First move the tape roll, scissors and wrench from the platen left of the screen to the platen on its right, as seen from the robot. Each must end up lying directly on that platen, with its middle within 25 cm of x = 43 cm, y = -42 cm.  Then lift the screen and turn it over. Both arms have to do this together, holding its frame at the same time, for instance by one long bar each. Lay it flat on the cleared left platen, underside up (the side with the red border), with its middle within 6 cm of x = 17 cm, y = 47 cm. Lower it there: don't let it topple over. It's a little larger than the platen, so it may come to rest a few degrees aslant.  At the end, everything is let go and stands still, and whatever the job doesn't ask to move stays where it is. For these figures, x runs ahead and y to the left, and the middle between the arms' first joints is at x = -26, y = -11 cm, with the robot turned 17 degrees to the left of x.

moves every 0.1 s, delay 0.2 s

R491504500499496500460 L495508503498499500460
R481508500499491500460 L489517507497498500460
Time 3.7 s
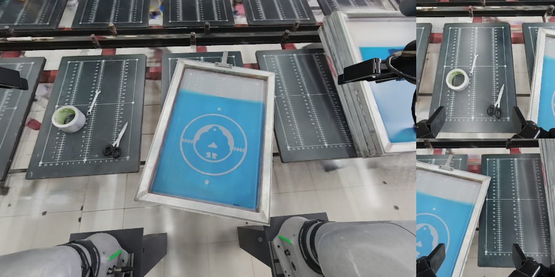C567 R590585324494589546600502509089e592535174 L405581311497587550600500507089e435534163

R468513501498487500460 L481527512495496500460
R464515501497485500461 L478531515494495499467
R457519502496481499471 L473537517492495499476
R451520502496478499481 L470541520491494499485
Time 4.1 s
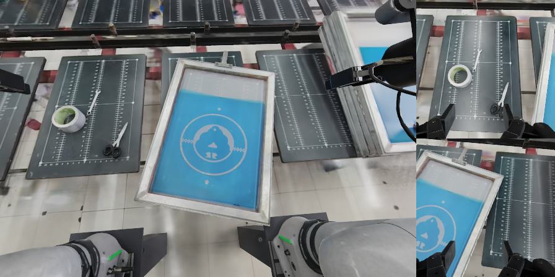C567 R576591323486590540595501530052e599531179 L397594315495591542599499513054e433524176

R443523502496475499491 L465549522490493499495
R439525502496473499500 L463552524490493499500
R437526503496472498500 L462554525489493498500
R437526503496472498500 L462553526489492497500
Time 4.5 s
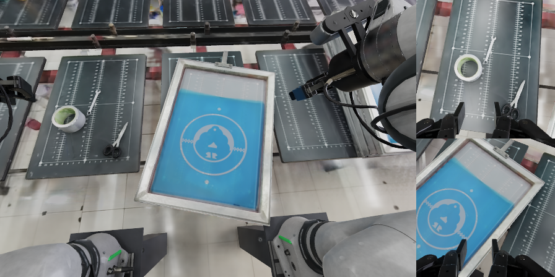C567 R555599323477593529580501560038e605524191 L385612322494595529598500522044e428512199

R437525503497472497500 L462552526489492497500
R437525503497472497500 L463552525490492497500
R436526503497472496500 L468550522491493497500
R436526504497472496500 L471547521492494497500
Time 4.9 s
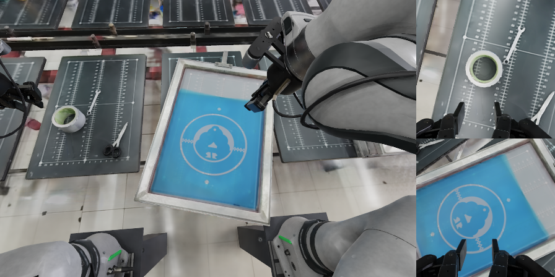C567 R525612323473596512542501591038e601512219 L368638333496599510594500534044e416509236

R437526504498472496500 L479541515493495497500
R437525503499472496500 L485537511494496497500
R438525503500473496500 L494529506497498498500
R437526503500473496500 L497524503
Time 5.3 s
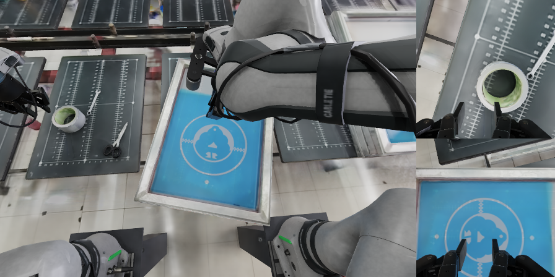C567 R502622324477597500506501600038e585508239 L361654338499600501591500541044e409515256

R437526503500472495500 L499512501
R436525504500472495500 L500503500
R436525503501472495500 L500498501
R438526503501472496500
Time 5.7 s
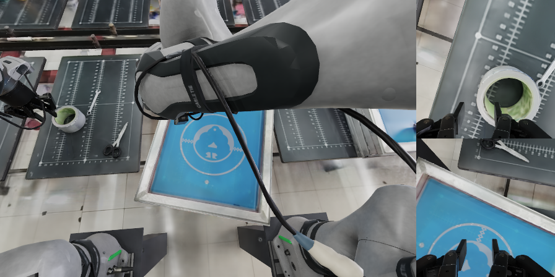C567 R472635324486599493459501591038e558514254 L360661339500600500591500541044e407518262

R438526503502472496500
R437525504503472496500
R437525504504473496500
R438526504504473497500
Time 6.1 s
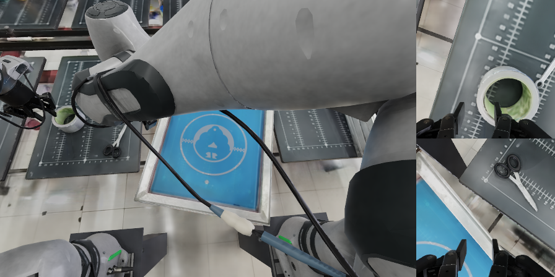C567 R448645325494600493428500569038e539527263 L360660338500600500591500541044e407518262

R446528504503475497500
R453530504503478497500
R468532504503482498500
R479533502502486499500
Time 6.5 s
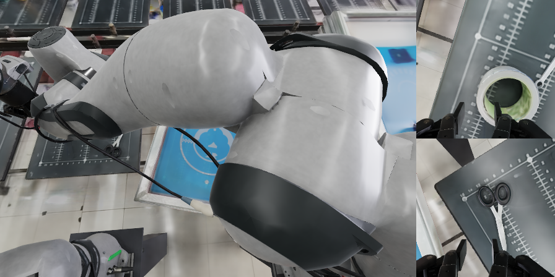C567 R425657325500600497407501537038e523545268 L360660338500600501591500541044e407518262

R493529502501493500500
R497524503
R500512501
R499504500
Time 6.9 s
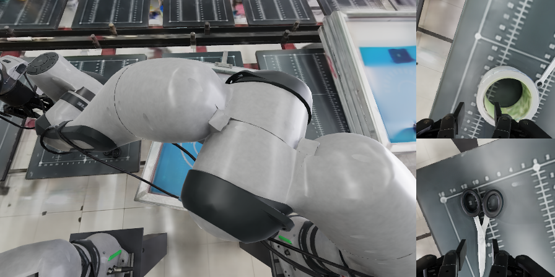C567 R420670326501600500403501525038e517557271 L360660338500600501591500541044e407518262

R499498500
hold
hold
hold
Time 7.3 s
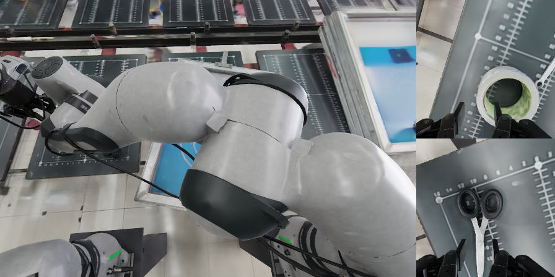C567 R420671326500600500403500525038e517558271 L360660339500600500591500541044e407518262

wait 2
R501507500 L500507500
R501515501500499500500 L500515500
R500517502 L500521501
R498513502 L499520501
R498504501 L499514501
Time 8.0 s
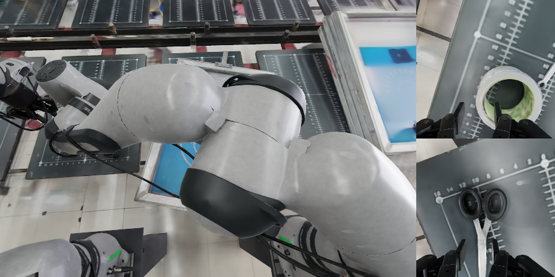C567 R421675326501600499403501525038e517559272 L360666338500600500591500541044e406520264

R498502501 L499510501
R499503501 L500507501
R499503501 L500506501
R499503501 L500503500
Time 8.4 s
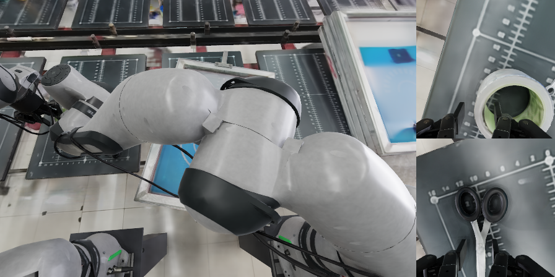C567 R421677326501600499403501525038e516561272 L360671338500600500591500541044e405522268

R499503501 L500500500
R499502501500500500462 L500499501500500500460
R499501501500500500462 L500499500500500500460
R499501500500500500465 L500499500500500500460
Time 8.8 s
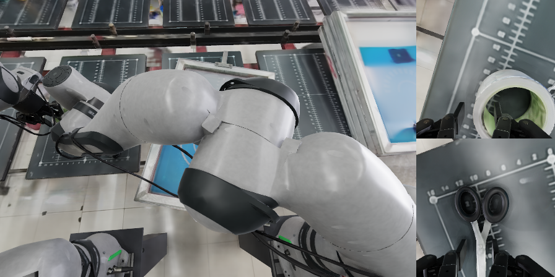C567 R421677326501600499403501525036e516561272 L360672339500600500591500541041e404523268

R499501500500500500474 L500500500500500500468
R499502500500500500483 L500500500500500500477
R499502500500500500483 L500500500500500500485
R499502500500500500483 L500500499500500500485
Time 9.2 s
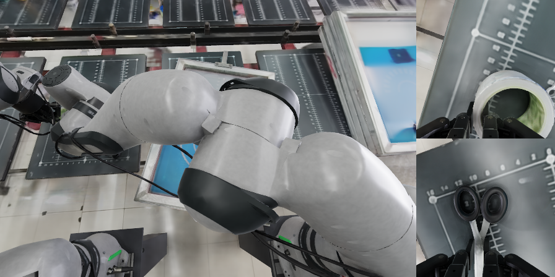C567 R420677326501600499403501525017e516562272 L360671339500600500591499541015e404523268

L500500499500500500485
hold
hold
hold
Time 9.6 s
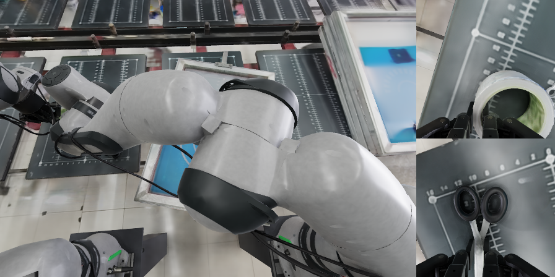C567 R420677326501600499403501525017e516561272 L360671338500600500591499541015e405522268

hold
R500493500 L500491500
R500484500 L500482500
R500476500 L500475500
R502473499 L500476500
R502485499 L500489500
R502496500 L500497500
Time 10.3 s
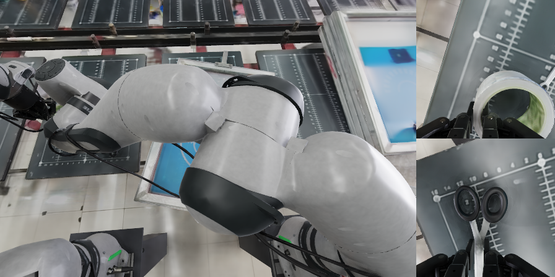C567 R420670326501600499403501525017e517559272 L360663339501600501591499541015e406520264

hold
R500498500
R499496500 L499500502
R500497500 L499500502
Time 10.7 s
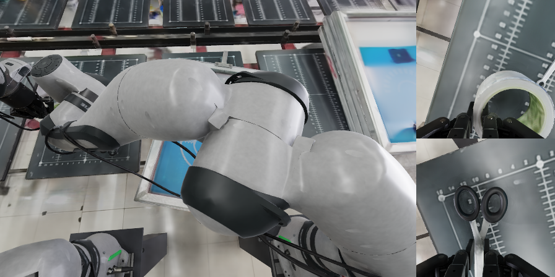C567 R420670326501600499403501525017e518558272 L360663338501600500591499541015e406519263

hold
hold
hold
hold
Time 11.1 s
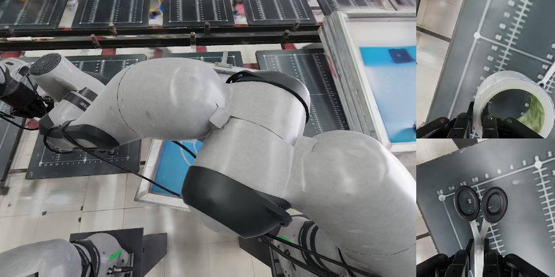C567 R420669326501600499403501525017e518556272 L360663339500600500591499541015e407519263

R501490500 L500494500
R501480500 L500488500
R513472500500505500490 L503483499
R525473501500510500490 L505483499
R543484503500515500490 L511485499
R552492504500518501490 L515485500
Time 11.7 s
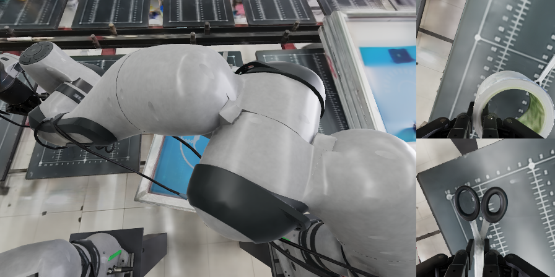C567 R427658327501600499406502535017e524546270 L361657339500600500591500541015e408517259

R562499504500521501490 L521486500
R566500504500523501490 L524487500
R568500505500524501490 L528492501500500499490
R567500507501525501490 L532494502
